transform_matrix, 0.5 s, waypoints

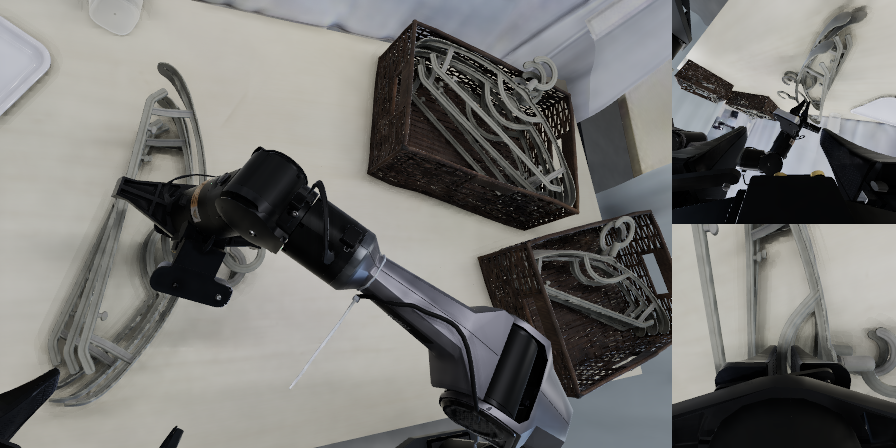R 333 114 104, 18 18 -97, -26 -94 -22, 14. L 133 183 246, 60 -56 -57, 50 82 -28, 99. Camera 162 206 684, 26 -45 -85, -8 -89 45
right matrix: 0.950 -0.258 0.176 0.333 -0.288 -0.941 0.176 0.114 0.120 -0.218 -0.969 0.104; gripper: 0.014
left matrix: -0.621 0.504 0.600 0.133 0.117 0.817 -0.565 0.183 -0.775 -0.280 -0.566 0.246; gripper: 0.099

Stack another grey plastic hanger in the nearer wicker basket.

right matrix: 0.659 -0.707 0.256 0.412 -0.752 -0.634 0.182 0.025 0.033 -0.313 -0.949 0.149; gripper: 0.000
left matrix: -0.621 0.505 0.600 0.133 0.117 0.816 -0.566 0.183 -0.775 -0.281 -0.566 0.246; gripper: 0.100
